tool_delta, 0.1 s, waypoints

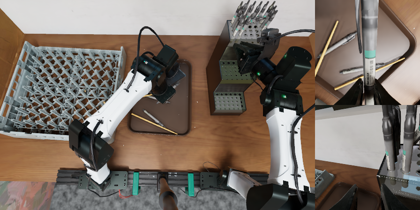R 261 535 392, -43 23 87, 90 23 38, 22. L 22 696 288, 23 97 8, 64 -9 -76, 10. Camera 906, -1 94 34, 100 1 0

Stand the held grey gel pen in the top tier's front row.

R474460492513495526501 L510508453504513485490
